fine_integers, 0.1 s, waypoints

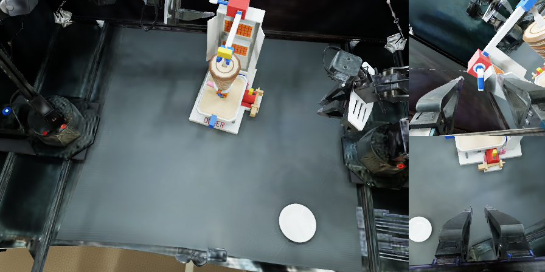R 33 -234 211, 18 50 -85, 94 -33 0, 19. L 251 46 299, -20 -98 0, -59 12 -80, 53. Camera -305 21 802, 38 2 -93, 9 -100 1
3270,-23420,21058,-22415,-15952,-6425,1914,25095,4569,29943,4171,-18401,17136,5327

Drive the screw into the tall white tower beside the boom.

3312,-23429,21094,-22426,-15891,-6395,2032,25215,4550,29845,5636,-17459,15930,5427
